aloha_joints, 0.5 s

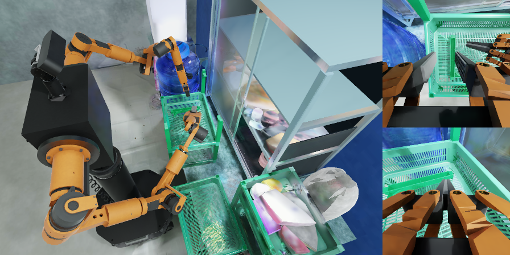R joints 144 -101 -129 -62 47 62 -25, 518 199 239, 32 72 -61, 91 -41 0, 0. L joints -138 -73 140 -117 -46 120 -62, 492 284 325, 20 -1 -98, -9 -100 -1, 37. Camera 271 -599 1195, 16 58 -80, 96 -27 0
[-2.405, -1.266, 2.446, -2.039, -0.800, 2.102, -1.088, 0.50, 2.519, -1.770, -2.248, -1.076, 0.825, 1.080, -0.434, 0.00]

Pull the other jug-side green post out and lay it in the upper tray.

[-2.505, -1.189, 2.361, -1.982, -0.797, 2.044, -0.948, 0.56, 2.535, -1.763, -2.280, -1.073, 0.833, 1.068, -0.396, 0.01]
